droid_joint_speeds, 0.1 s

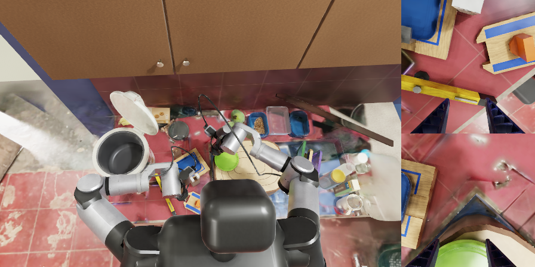R joints -61 -32 55 -80 -54 69 -78, 463 -45 113, 27 26 -93, 69 -72 0, 50. L joints -56 59 -70 -129 59 82 50, 241 149 126, 4 -5 -100, -70 -71 0, 40. Camera 8 49 1307, 41 -2 -91, -5 -100 -1

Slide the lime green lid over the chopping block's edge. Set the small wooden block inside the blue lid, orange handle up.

[0.00, 0.00, 0.00, 0.00, 0.00, 0.00, 0.00, 0.52, 0.02, -0.40, -0.09, -0.06, -0.12, 0.29, -0.60, 0.61]
